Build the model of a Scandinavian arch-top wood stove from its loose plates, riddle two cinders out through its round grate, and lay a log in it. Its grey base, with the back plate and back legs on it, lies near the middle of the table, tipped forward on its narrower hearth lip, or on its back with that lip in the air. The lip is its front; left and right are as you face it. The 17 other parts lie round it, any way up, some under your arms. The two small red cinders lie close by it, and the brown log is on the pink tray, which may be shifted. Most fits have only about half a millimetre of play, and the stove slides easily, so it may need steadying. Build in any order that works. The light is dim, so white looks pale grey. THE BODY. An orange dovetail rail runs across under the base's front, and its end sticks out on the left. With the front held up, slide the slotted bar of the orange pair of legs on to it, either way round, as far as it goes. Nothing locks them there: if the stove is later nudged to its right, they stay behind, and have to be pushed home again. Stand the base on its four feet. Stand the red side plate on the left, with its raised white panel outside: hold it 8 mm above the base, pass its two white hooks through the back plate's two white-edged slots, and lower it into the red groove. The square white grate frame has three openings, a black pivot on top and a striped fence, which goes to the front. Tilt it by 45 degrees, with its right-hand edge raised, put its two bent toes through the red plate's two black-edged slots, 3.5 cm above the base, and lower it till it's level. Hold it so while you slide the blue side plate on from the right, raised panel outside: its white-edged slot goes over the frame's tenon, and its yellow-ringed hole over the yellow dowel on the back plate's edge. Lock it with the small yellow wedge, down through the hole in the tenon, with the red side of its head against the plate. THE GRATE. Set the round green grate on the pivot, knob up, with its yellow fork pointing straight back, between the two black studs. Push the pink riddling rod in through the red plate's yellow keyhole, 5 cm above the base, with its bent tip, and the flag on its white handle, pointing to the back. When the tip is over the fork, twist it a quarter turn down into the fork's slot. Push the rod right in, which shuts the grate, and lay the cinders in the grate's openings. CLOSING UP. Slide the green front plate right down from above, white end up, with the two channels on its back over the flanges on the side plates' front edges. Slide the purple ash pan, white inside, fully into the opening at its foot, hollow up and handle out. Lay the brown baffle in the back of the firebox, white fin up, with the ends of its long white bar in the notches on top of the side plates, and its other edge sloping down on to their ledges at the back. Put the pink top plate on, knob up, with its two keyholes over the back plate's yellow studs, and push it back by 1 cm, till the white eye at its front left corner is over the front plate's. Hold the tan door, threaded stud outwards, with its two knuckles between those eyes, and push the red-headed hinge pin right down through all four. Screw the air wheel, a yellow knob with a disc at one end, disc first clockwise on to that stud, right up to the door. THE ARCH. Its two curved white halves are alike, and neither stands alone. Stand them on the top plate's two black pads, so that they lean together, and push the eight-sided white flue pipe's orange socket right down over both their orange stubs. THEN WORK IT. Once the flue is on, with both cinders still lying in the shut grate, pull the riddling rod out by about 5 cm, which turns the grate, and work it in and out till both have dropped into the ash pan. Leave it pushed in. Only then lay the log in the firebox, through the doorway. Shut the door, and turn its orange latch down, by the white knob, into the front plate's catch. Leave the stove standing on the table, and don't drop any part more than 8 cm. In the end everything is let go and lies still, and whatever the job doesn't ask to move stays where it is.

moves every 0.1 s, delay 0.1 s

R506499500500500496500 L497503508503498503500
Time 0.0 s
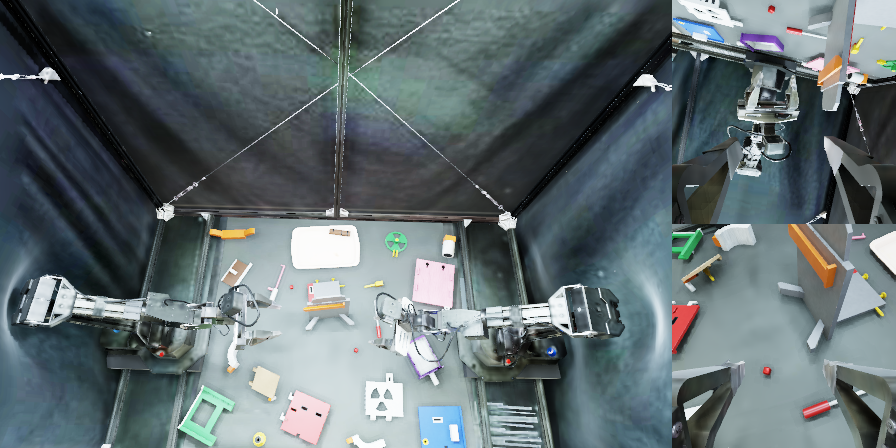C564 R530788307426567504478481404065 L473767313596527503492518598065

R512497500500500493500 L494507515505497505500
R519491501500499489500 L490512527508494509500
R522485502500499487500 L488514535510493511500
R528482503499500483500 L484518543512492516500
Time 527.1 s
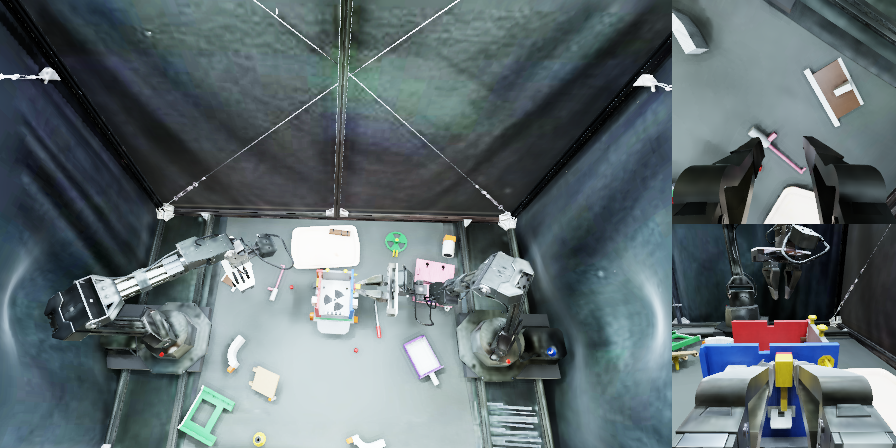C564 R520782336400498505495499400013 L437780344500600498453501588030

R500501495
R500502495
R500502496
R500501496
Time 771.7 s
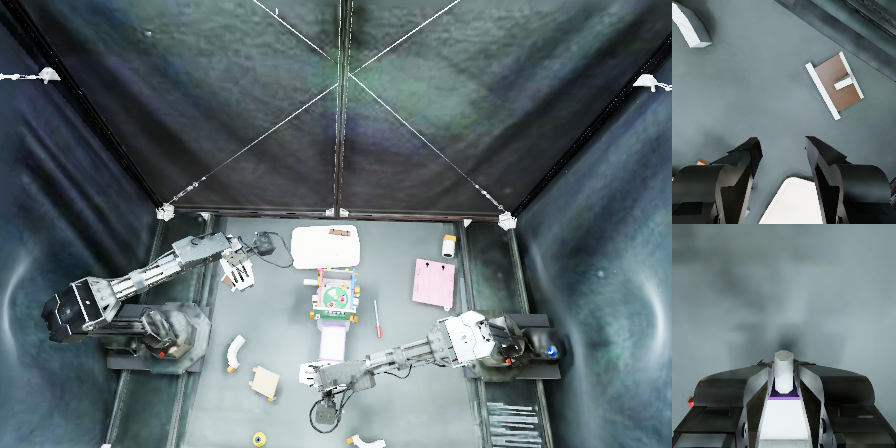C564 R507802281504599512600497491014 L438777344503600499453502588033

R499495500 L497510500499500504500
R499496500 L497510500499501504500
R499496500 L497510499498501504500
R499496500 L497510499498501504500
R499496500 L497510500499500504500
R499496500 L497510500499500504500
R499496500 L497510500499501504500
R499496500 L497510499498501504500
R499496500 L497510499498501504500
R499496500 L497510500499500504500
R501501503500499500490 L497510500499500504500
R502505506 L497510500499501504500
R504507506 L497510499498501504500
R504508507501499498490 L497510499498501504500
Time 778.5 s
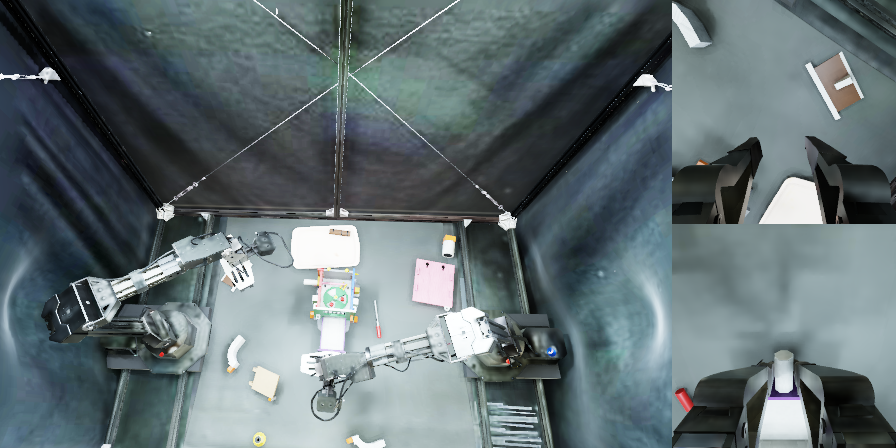C564 R507806289504599515600498492014 L438777344503600499453502588033

R501499502 L497510499498501504500
L497510499498501504500
L497510500499500504500
L497510500499500504500
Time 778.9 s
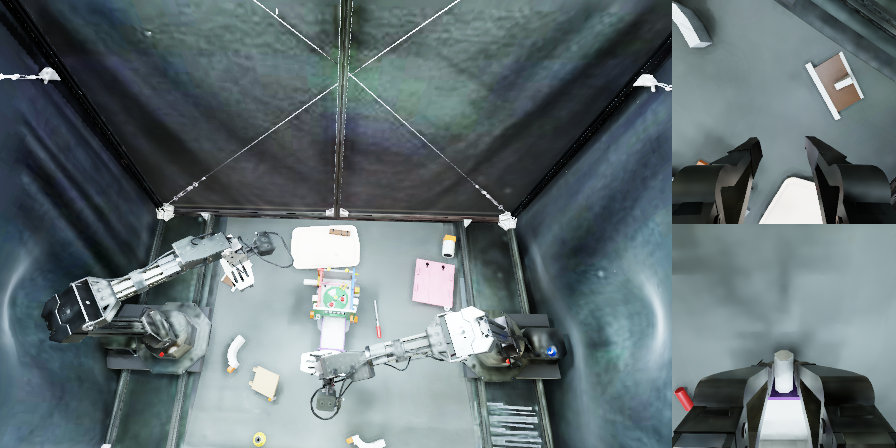C564 R507806290504599515600498491014 L438777344503600499453502588033

L497510500499501504500
L497510499498501504500
L497510499498501504500
L497510500499500504500
L497510500499500504500
R502498505500499500508 L497510500499501504500
R504499512 L497510499498501504500
R503498517 L497510500499501504500
R502499519 L497510500499500504500
R501499519 L497510500499500504500
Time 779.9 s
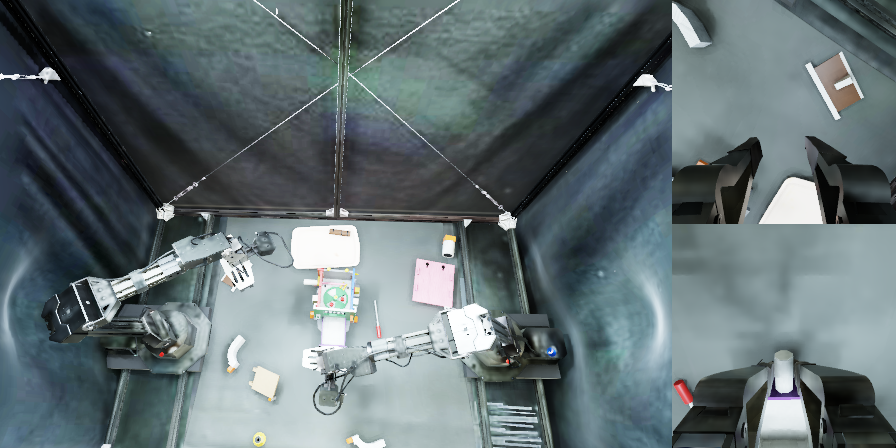C564 R508805294504599515600497492015 L438777344503600499453502588033

R501499515 L497510499498501504500
R500499512 L497510499498501504500
R500499510 L497510500499500504500
R500498510 L496510500499500504500
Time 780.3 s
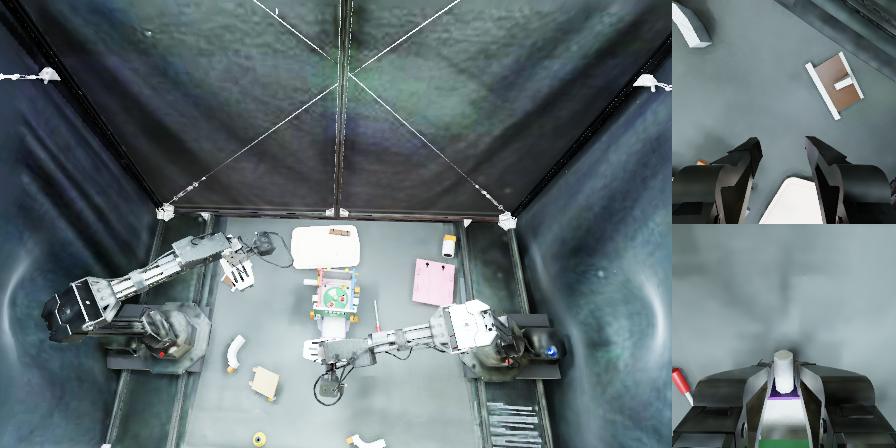C564 R508805298504599515600497492015 L438777344503600499453502588033

R500499510 L497510500499501504500
R501499509 L497510499498501504500
R501499507 L497510499498501504500
R500499504 L497510500499500504500
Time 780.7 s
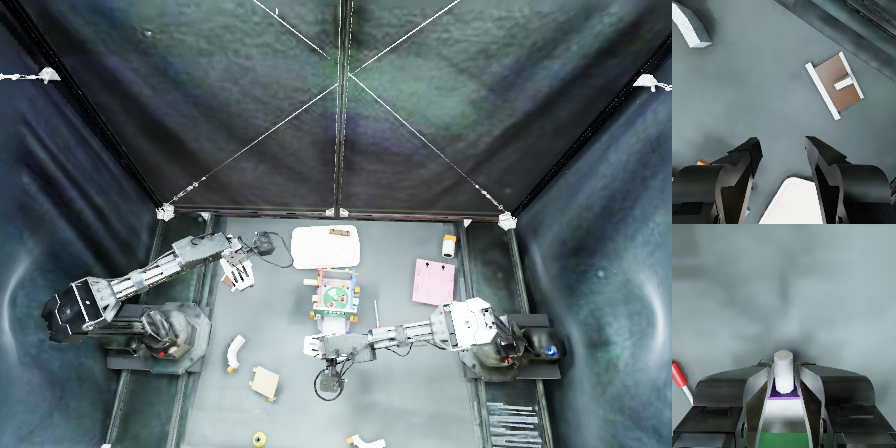C564 R508805301504599515600498492015 L438777344503600499453502588033

R498499503 L497510500499500504500
R497499502 L497510500499501504500
R497500502 L497510499498501504500
R497500502 L497510499498501504500
R498500502 L497510500499500504500
R498500502 L496510500499500504500
R497500502 L497510500499501504500
R498500502 L497510499498501504500
R497499501 L497510499498501504500
R498500501 L497510500499500504500
R498500502 L496510500499500504500
R498500501 L497510500499501504500
R498500502 L497510499498501504500
R498500501 L497510499498501504500
R498500501 L497510500499500504500
R498501501 L497510500499500504500
R498502500 L497510500499501504500
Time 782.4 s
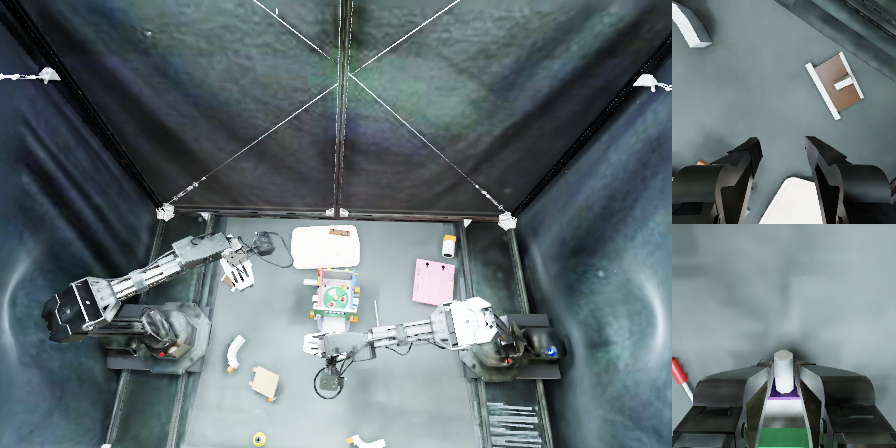C564 R508805301503599515600498492015 L438777344503600499453502588033

L497510499498501504500
R499502499 L497510499498501504500
R500502499 L497510500499500504500
R500502499 L496510500499500504500
R501502504 L497510500499501504500
R504502510 L497510499498501504500
R504502514 L497510499498501504500
R504502515 L497510500499500504500
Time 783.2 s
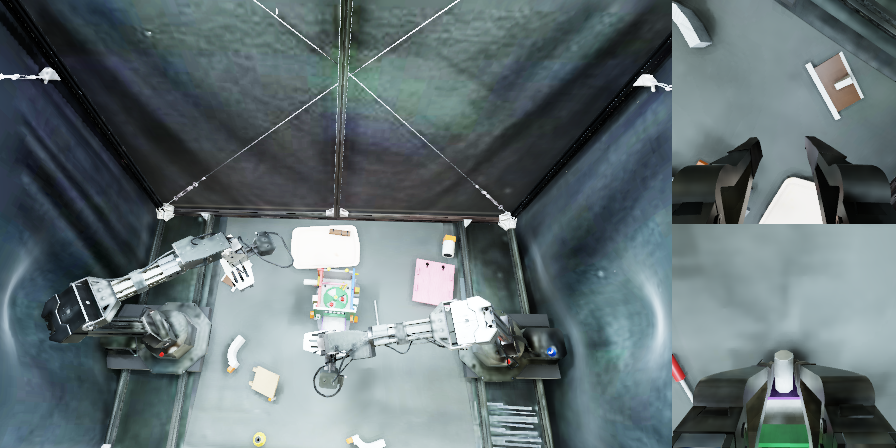C564 R508805304504599515600498492015 L438777344503600499453502588033

R503500515 L497510500499500504500
R504500514 L497510500499501504500
R504499514 L497510499498501504500
R504499513 L497510499498501504500
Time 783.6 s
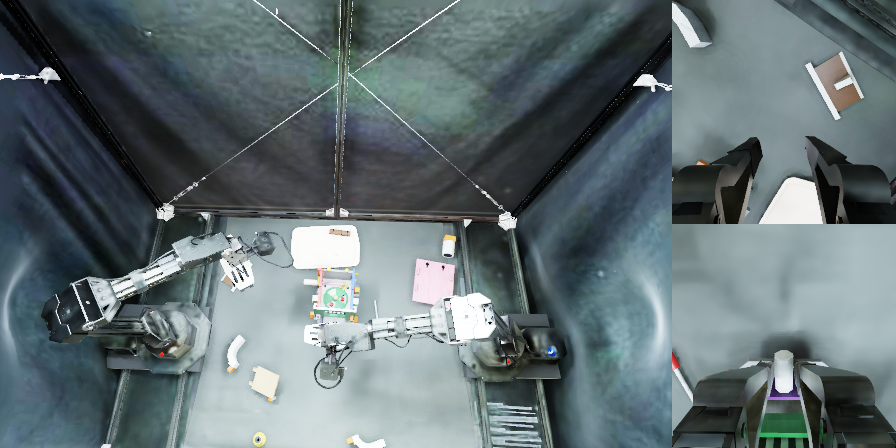C564 R508806309504599515600498492015 L438777344503600499453502588033

R503499510 L497510500499500504500
R504499508 L496510500499500504500
R504499509501500500500 L497510500499501504500
R504499510 L497510499498501504500
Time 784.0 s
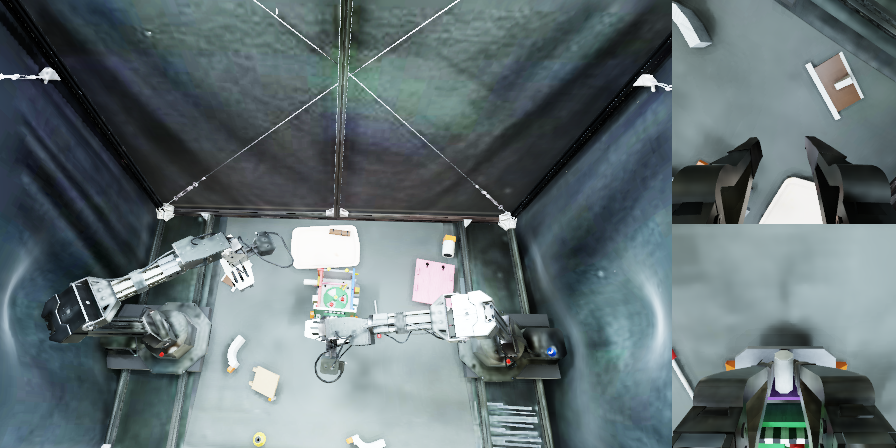C564 R509806311504599515600498492015 L438777344503600499453502588033

R504499508 L497510499498501504500
R503499505 L497510500499500504500
R503499504 L497510500499500504500
R501499503 L497510500499501504500
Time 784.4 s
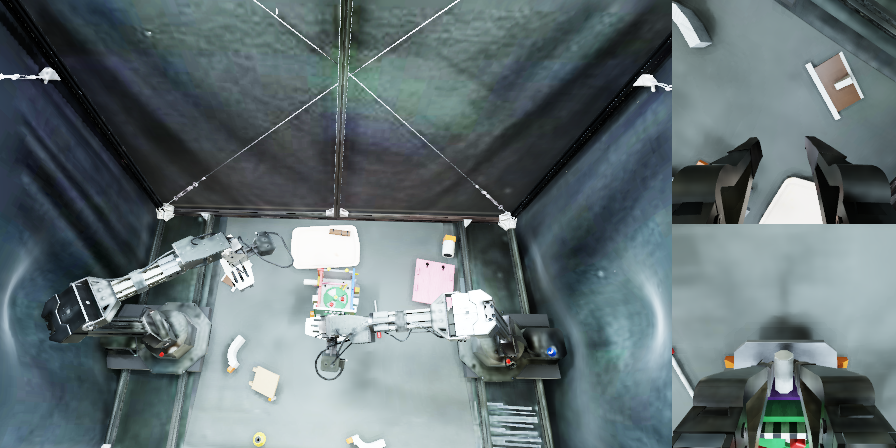C564 R509806313503599515600498492015 L438777344503600499453502588033

R500500504 L497510499498501504500
R500500504 L497510499498501504500
R500500503 L497510500499500504500
R501499504 L497510500499500504500
R500499504 L496510500499501504500
R500500504 L497510499498501504500
R500500503 L497510499498501504500
R501500503 L497510500499501504500
R500500504 L497510500499500504500
R500500504 L497510500499500504500
R501500504 L497510500499501504500
R500499503 L497510499498501504500
R500500503 L497510499498501504500
R500499503 L497510500499500504500
R500500503 L496510500499500504500
R500500504 L497510500499501504500
R500500503 L497510500499501504500
R502500500 L497510499498501504500
R503499497500499499500 L497510499498500504500
R504499496 L497510500499500504500
R503499496 L497510500499500504500
R503499496 L497510500499501504500
R502499498 L497510500499501504500
R500499499500500500500 L497510499498501504500
L497510499499500504500
L497510500499500504500
L497510500499501504500
L497510499498501504500
L497510499498501504500
L497510500499500504500
L497510500499500504500
L497510500499501504500
L497510499498501504500
L497510499498501504500
L497510500499500504500
L497510500499500504500
L497510500499501504500
R500500499500500501518 L497510499498501504500
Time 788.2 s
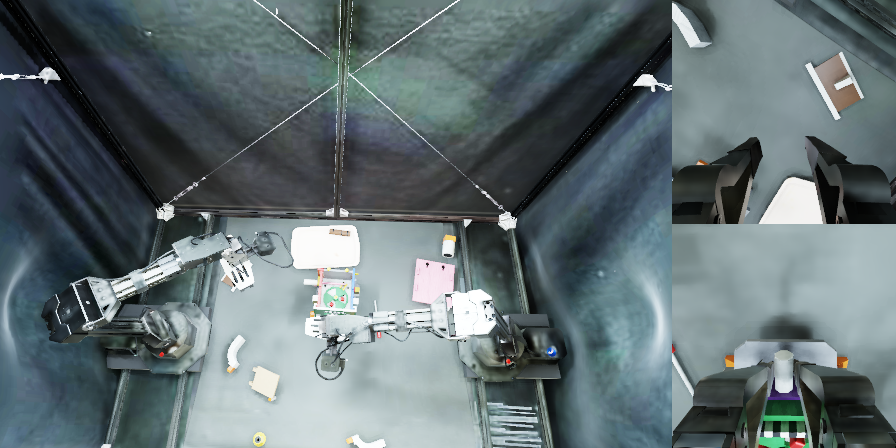C564 R509805313504599515600497492015 L438777344503600499453502588033

R500500499500500501518 L497510499498501504500
R500500499500500500511 L497510500499500504500
R501500498 L497510500499500504500
L497510500499501504500
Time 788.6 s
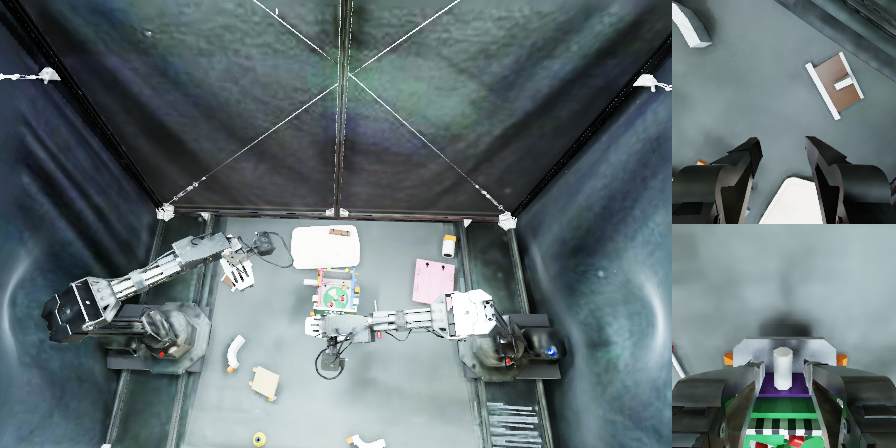C564 R509805313504599516600498492032 L438777344503600499453502588033

R500500498 L497510499498501504500
R500501498 L497510499498501504500
R500500497 L497510500499500504500
R500500498 L497510500499500504500
R500500497 L497510500499501504500
R500500497 L497510499498501504500
R500500497 L497510499498501504500
R500500498 L497510500499500504500
L496510500499500504500
R500500497 L497510500499501504500
R500500497 L497510499498501504500
R500500498 L497510499498501504500
R500500498 L497510500499500504500
R500500498 L496510500499500504500
R500500498 L497510500499501504500
R500494497 L496511500499497504500
R499489495 L495513501500493504500
R499480494 L494516503502488504500
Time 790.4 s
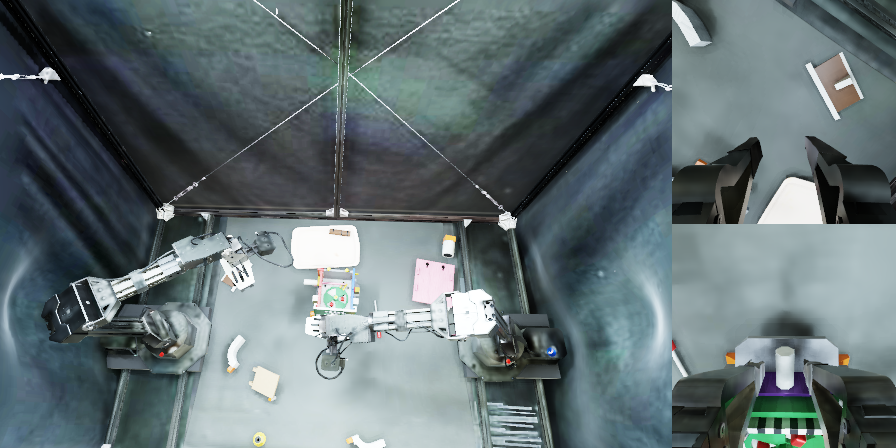C564 R509805313504599516600497492032 L438777345503600499451502587033

R498472493 L493518504503485504500
R499453493 L492520506505481503500
R499436492 L492521506505479503500
R511437492499501501500 L492521506506478504500
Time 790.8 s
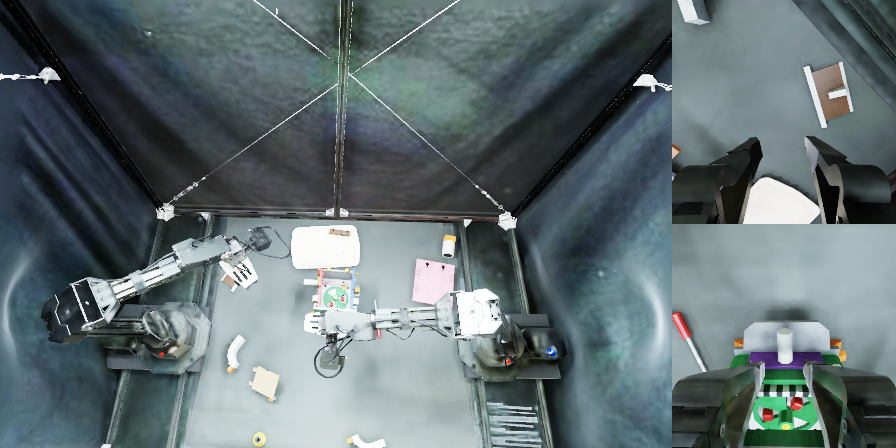C564 R509790313505599516599497491032 L436781346503600506430498571033

R522445492499504502500 L491521506506478504500
R526464492498512502500 L490522506506478504500
R528481492497519502500 L490523506506477504500
R532495493497523501500 L490523506505477504510
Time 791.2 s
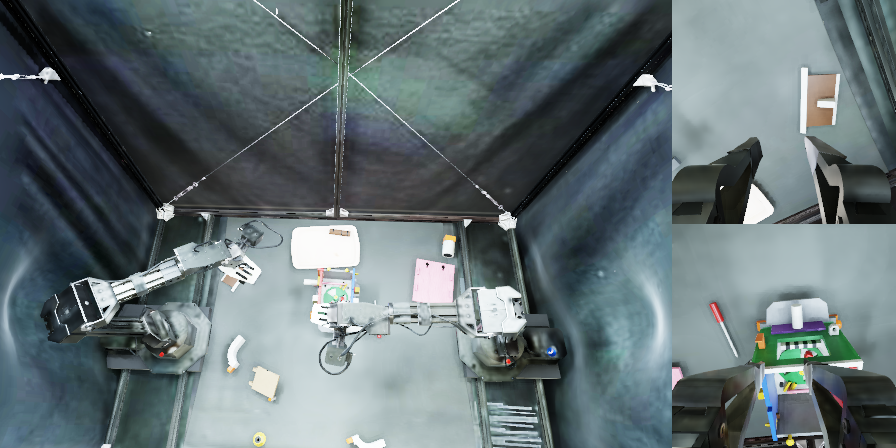C564 R515775312503599515598500480032 L435784348501599513413494549033

R535498494497524501500 L490523506505478505510
R539501494497525502500 L489523506505478505506
R541503496497525502500 L489523506505478505500
R541504497497525502500 L489523506506478505500
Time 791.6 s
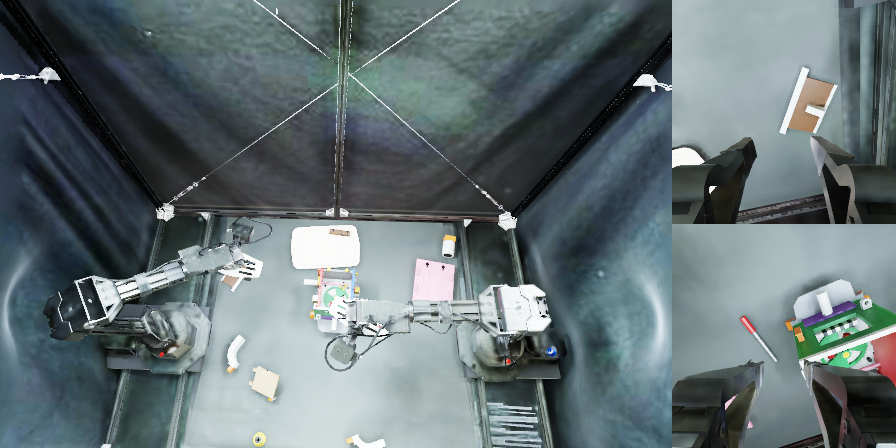C564 R528773310504599510585502447032 L433789350496598520401493515043

R542505497496525502500 L488524506506478506500
R542505497496525501500 L488523506505478506500
R542505497496526501500 L488523505505478505500
R541506497497526501500 L488523505505478505500
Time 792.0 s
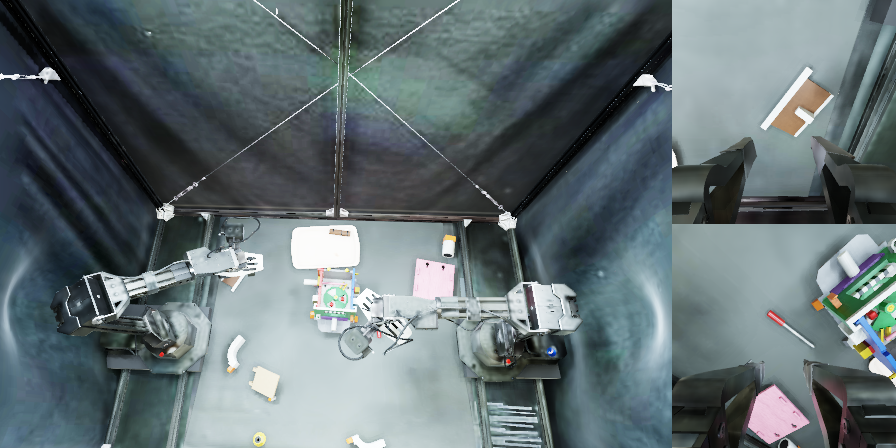C564 R541772309503600506563503422032 L431793352489596525402493483043

R541506496497525501500 L487522505505478505500
R541507496497525501500 L487522505505478506500
R541508497497525501500 L486522505505478506500
R537509497496525501500 L486522505505478506500
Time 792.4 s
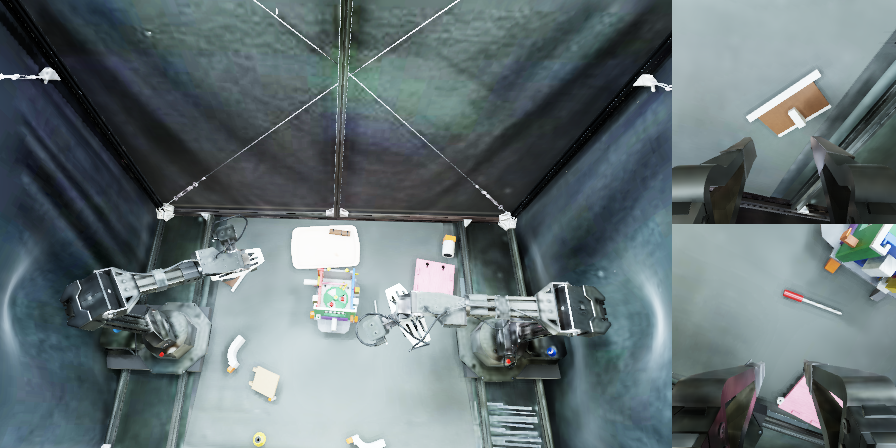C564 R554772308500600503534502406032 L430798353481594527411495454043

R534510497496525501500 L486522505505478505500
R527510497497522500500 L486521505505478505492
R521510498497518500500 L486521506505477505492
R520513497498513499500 L486518506504480505495
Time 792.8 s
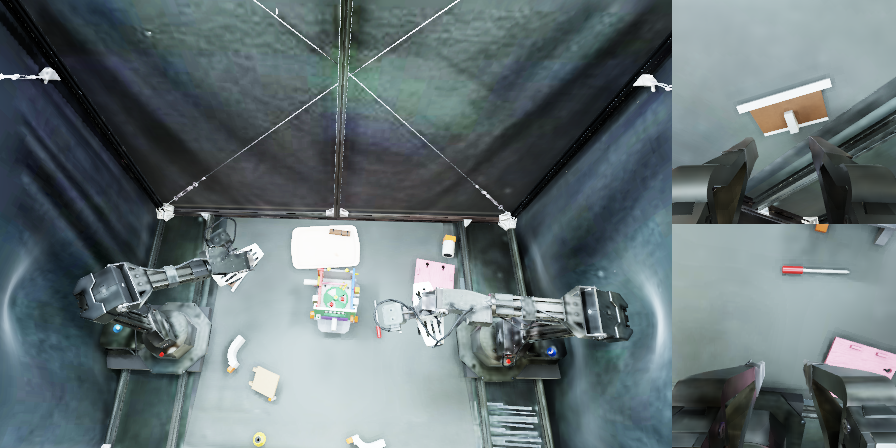C564 R564772308497600500506500400032 L429803355473593526429499430036

R523516498498509498500 L487516506504483505500
R517519497499504498500 L489513505503487505500
R512521498499502497500 L490512504502489505500
R505517499499501497500 L490510503501492505500
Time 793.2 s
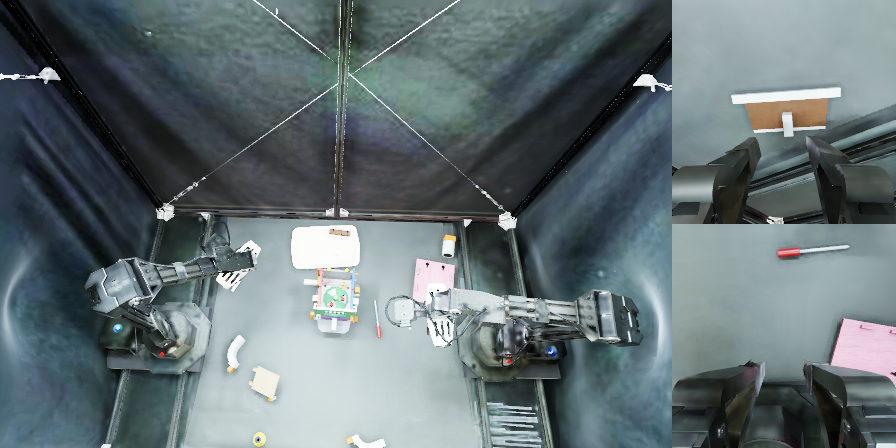C564 R569775308496600499498499400032 L428806356468591525442502418036

R503512499499501497500 L490509502501494505500
R502509499499500497500 L491508502500496504500
R501508498499500497500 L491507501499498504500
R501508499499500497500 L492507501499500504500
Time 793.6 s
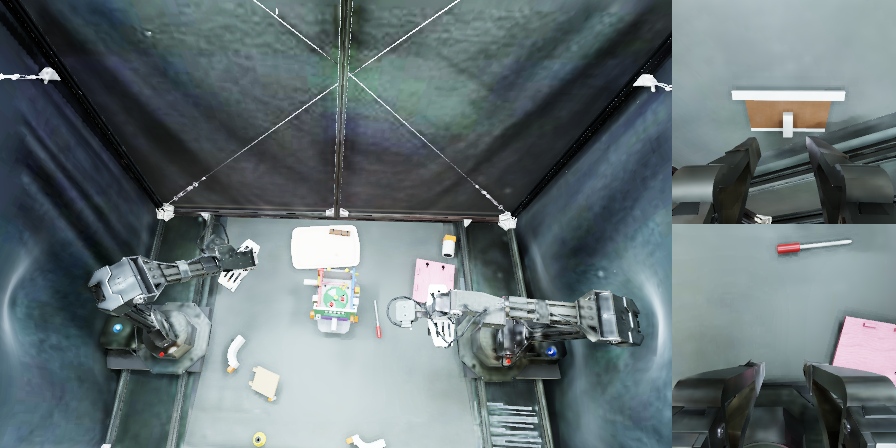C564 R570777308496600499498499400032 L427807356466591524448503415036

R501508498499500497500 L493507500499500504500
R501508499499500497500 L493507500499500504500
R501508499499500497500 L493507500499500504500
R501508498499500497500 L493507500499500504500
R501508498499500497500 L493506500499500504500
R501508498499500497500 L493507500499500504500
R501508499499500497500 L494505500500500503500
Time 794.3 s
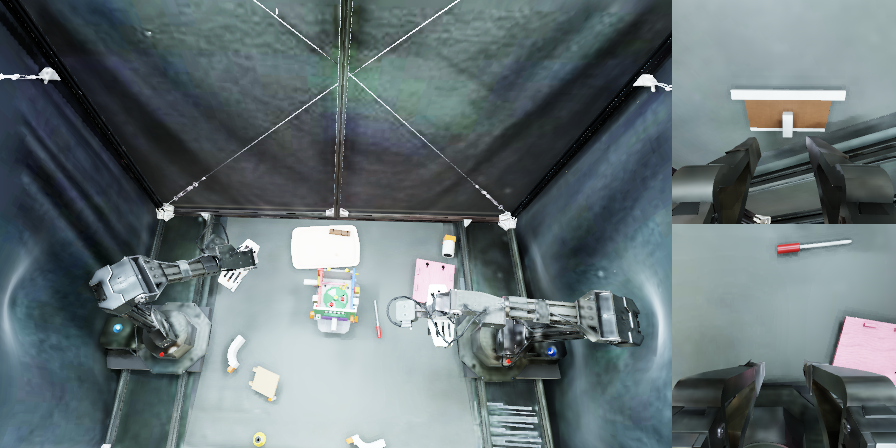C564 R570777308496600499498499400032 L427807356465591524448503414036

R501508498499500497500 L494504500500500503500
R501508499499500497500 L494504499499500503500
R501508498499499497500 L494504499499500503500
R501508498499500497500 L494504499499500503500
R501508498499500497500 L494504499499500503500
R501508499499500497500 L494504500499500503500
R501508499499500497500 L494504499499500503500
R501508498499500497500 L494504499499500503500
R501508499499500497500 L495504499499501503500
R501508498499499497500 L494504500499500503500
R501508498499499497500 L494504499499500503500
R501508499500500497500 L495504499499500503500
R501508499499500497500 L495504499499501503500
R501508499499499497500 L495504499499501503500
R501508498499499497500 L494504500499500503500
R501508498499500497500 L495504499499500503500
R501508498499500497500 L495504499499500503500
R501508498499499497500 L495504499499501503500
R501508498499499497500 L495504500
R501508499500500497500 L495504500
R501508499500500497500 L495504499499500503500
R501508498499499497500 L495504499499500503500
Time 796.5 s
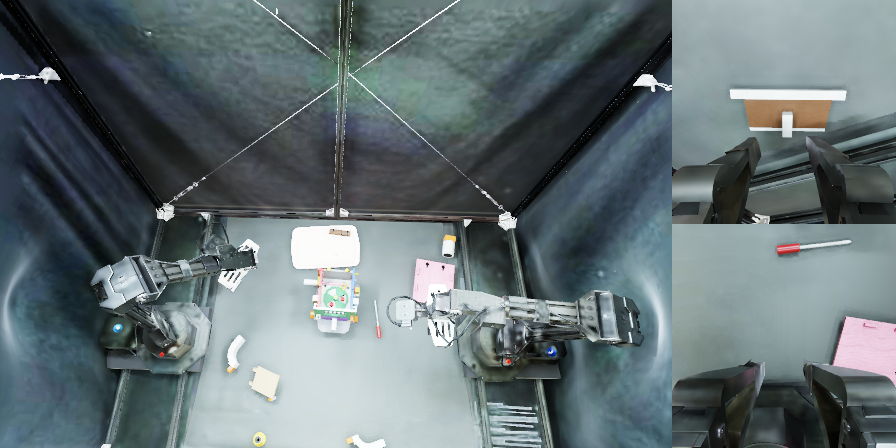C564 R570777308495600499497499400032 L427807357465591524449503414036

R502508498499499496500 L495503500
R502508498499499497500 L495503500
R501508498499499497500 L495504500
R501508498499499497500 L495504499
R501508498499499497500 L495504499
R501508498499499497500 L495504500
R501508498499499497500 L495504499
R501508498499499497500 L495504499499501503500
R501508498499499497500 L495504500500501503500
R500507499500500497500 L495504500
R501507499500500497500 L495504500
R501506499500500497500 L495504499
